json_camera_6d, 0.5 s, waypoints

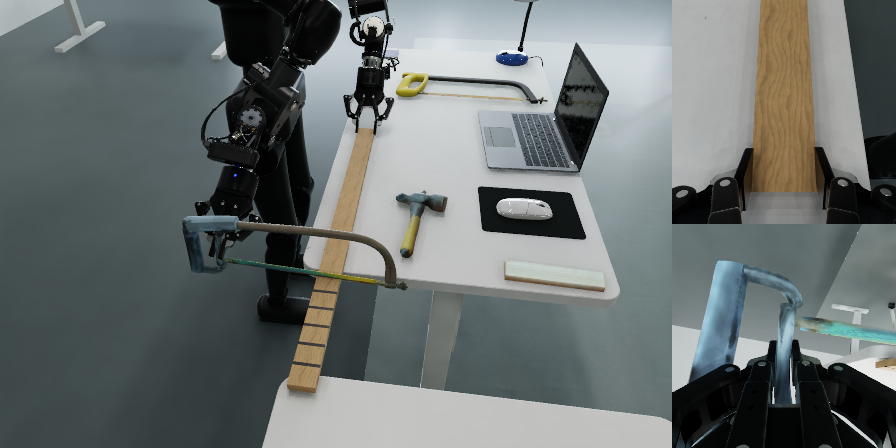R -225 52 975, -24 94 -23, 97 23 -3, 15. L 82 -254 1401, -9 100 3, -99 -9 14, 46. Camera 703, -2 -78 -63
{"right": {"position": [-0.225, 0.052, 0.975], "rotation": [-0.021, 0.233, 0.972, 0.972, 0.234, -0.035], "gripper": 0.015}, "left": {"position": [0.082, -0.254, 1.401], "rotation": [-0.144, 0.016, -0.989, -0.985, -0.094, 0.142], "gripper": 0.046}}

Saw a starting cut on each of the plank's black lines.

{"right": {"position": [-0.204, 0.031, 0.952], "rotation": [-0.019, 0.232, 0.972, 0.972, 0.231, -0.036], "gripper": 0.000}, "left": {"position": [0.081, -0.262, 1.400], "rotation": [-0.144, 0.016, -0.990, -0.986, -0.093, 0.142], "gripper": 0.000}}
